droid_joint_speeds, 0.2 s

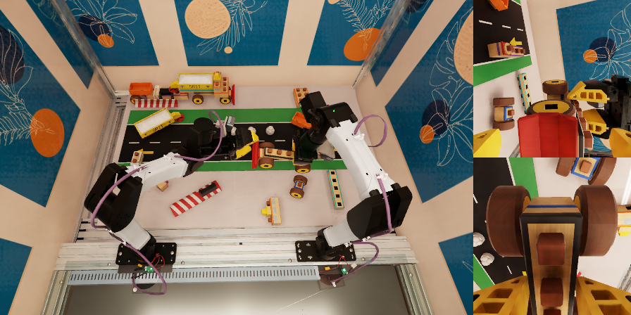R joints 16 85 88 -83 -10 110, 264 -200 210, 11 22 -97, -99 7 -10, 31. L joints -37 94 56 23 40 -69, 307 -55 216, 21 -96 -20, -14 -24 96, 75. Camera -166 -1 943, 50 -1 -87, -1 -100 0

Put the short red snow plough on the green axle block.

[0.01, -0.02, -0.02, 0.02, 0.02, 0.01, 1.00, 0.00, -0.01, 0.00, -0.01, 0.00, 0.00, 0.16]
